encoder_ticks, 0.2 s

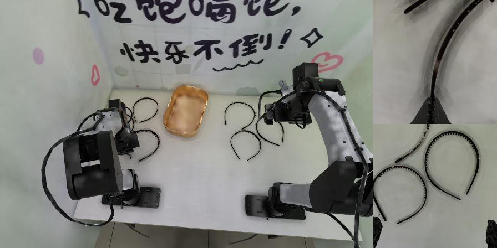R joints -1 74 67 -68 -2 -6, 261 -247 163, 25 3 -97, 8 -100 0, 93. L joints 15 74 33 -50 0 -8, 163 292 16, -1 -1 -100, 37 -93 0, 2. Camera -177 50 824, 51 3 -86, 7 -100 1
2041,2893,2815,1270,2030,1982,93,2213,2885,2428,1477,2048,1961,2

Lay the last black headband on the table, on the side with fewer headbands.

2041,2893,2815,1270,2030,1982,94,2210,2879,2429,1482,2052,1961,22
